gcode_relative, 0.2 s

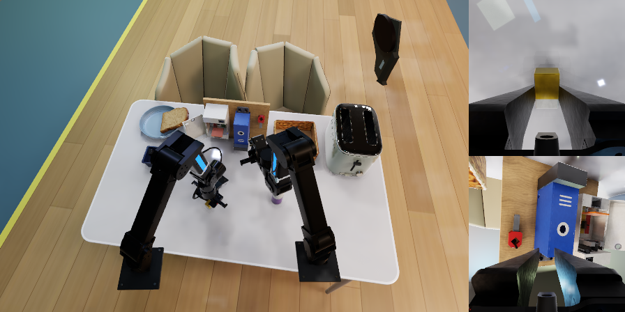R 443 -117 180, 93 23 -30, -27 96 -8, 19. L 269 78 27, -1 0 -100, 67 74 -1, 26. Camera -191 -28 1101, 54 0 -84, -4 -100 -3

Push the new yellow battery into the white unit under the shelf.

T1 G91 G1 X0.0 Y0.0 Z0.0 A0.0 B0.0 C0.0 S19.6
T2 G91 G1 X23.7 Y-7.9 Z14.2 A0.0 B-0.4 C4.2 S0.0
